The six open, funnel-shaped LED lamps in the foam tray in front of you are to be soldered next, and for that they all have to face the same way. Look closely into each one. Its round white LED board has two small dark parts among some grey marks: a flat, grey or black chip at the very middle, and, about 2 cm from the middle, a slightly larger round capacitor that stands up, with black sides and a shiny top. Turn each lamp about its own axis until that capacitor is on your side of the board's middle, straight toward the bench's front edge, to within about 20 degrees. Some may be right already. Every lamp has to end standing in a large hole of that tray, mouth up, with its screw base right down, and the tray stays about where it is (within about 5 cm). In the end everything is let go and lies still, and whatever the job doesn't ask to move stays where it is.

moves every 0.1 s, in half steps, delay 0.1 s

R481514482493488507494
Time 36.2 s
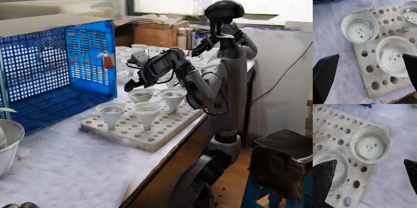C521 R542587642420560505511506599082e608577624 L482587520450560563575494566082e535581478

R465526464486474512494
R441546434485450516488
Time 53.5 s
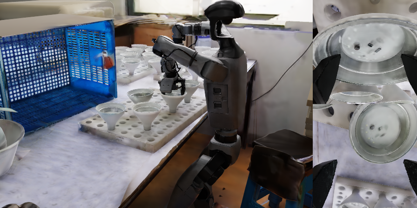C521 R527602647500600499404500529081e569555629 L519622587514595528408502538078e508555538

L494514486493544507500
L491498489495524506500
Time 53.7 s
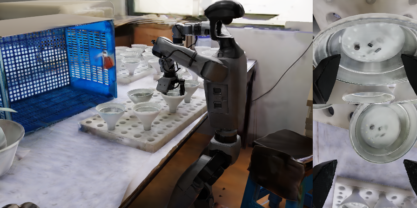C521 R527602647500600499404500529081e569555629 L519622586517595526415501553078e507556538

L491484489496508504500
L491464489
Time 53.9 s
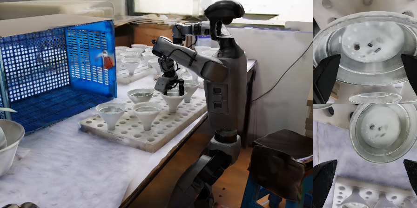C521 R527602647500600499404500529081e569555629 L519621586517596523419500559078e508555538

L500444494e524452492
L486444500497494497493e524456495
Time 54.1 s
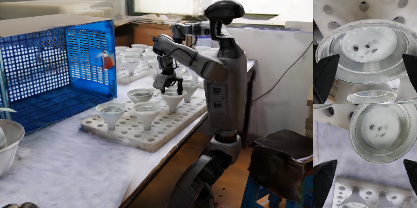C521 R527602647500600499404500529081e569555629 L516618585514596523419498559081e509552537

L466454501497484494494
L419468504498468493488
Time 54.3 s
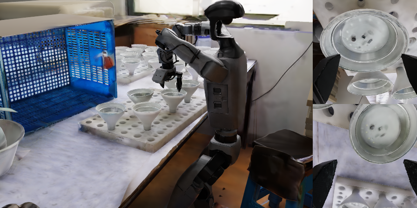C521 R527602647500600499404500529081e569555629 L516613585513597523419497559079e511548537

L388468508501460496490
L362482510503452500494
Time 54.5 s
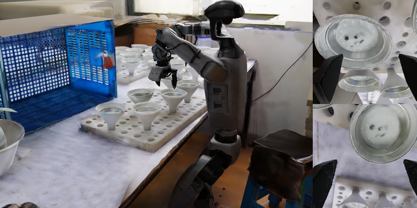C521 R527602647500600499404500529081e569555629 L508610585514596523413501549069e511548537

L360496509500452500500e497532541
L381512507500460500500e499538548
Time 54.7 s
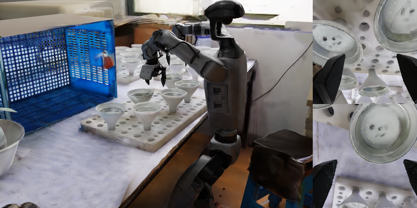C521 R527602647500600499404500529081e569555629 L499609586511596525408501540066e510550537

L405518507503468503500
L445512500503478500500
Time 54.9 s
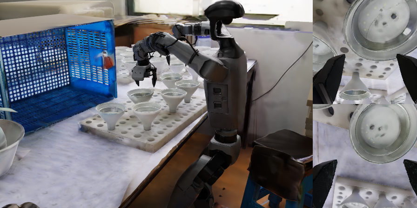C521 R527602647500600499404500529081e569555629 L487611587507597524404501527066e510554543

L472500501504488501500
L492494500
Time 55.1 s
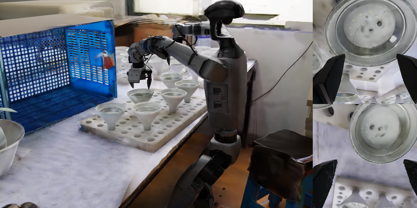C521 R527602647500600499404500529081e569555629 L483612587505597525402500521066e510557545

hold
hold
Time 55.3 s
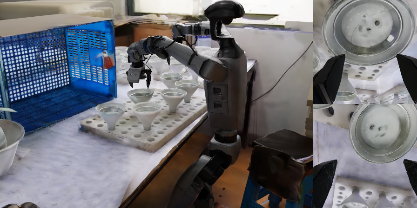C521 R527602647500600499404500529081e569555629 L482612587505596526402500520066e510557545

hold
hold
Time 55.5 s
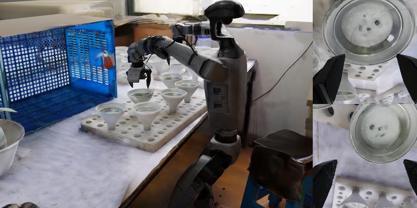C521 R527602647500600499404500529081e569555629 L482612587505596526402500520066e510557545

hold
hold
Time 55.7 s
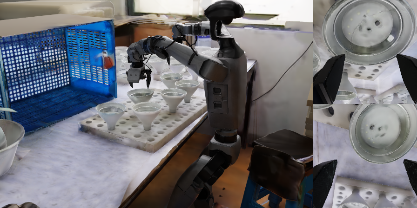C521 R527602647500600499404500529081e569555629 L482612587506596526402500520066e510557545

hold
L506534500499500499504
L508568500
